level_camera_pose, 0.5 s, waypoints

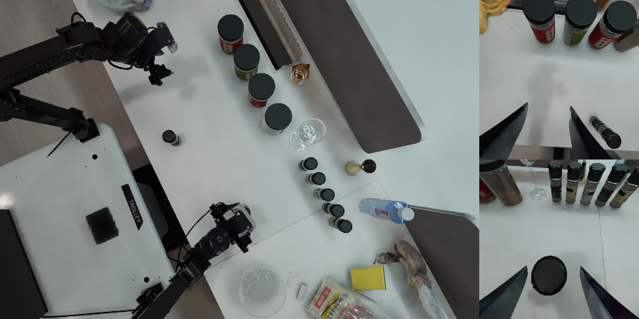R 9 856 -98, 60 66 45, 60 0 -80, 66. L -220 753 351, 44 87 22, 45 0 -89, 60. Camera 948, 0 100 9, 100 0 0
R502714226560566545560500420066 L445688338544587522545500411060

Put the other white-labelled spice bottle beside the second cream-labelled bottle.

R502714226560566546560500420010 L445688338543587522545500411060
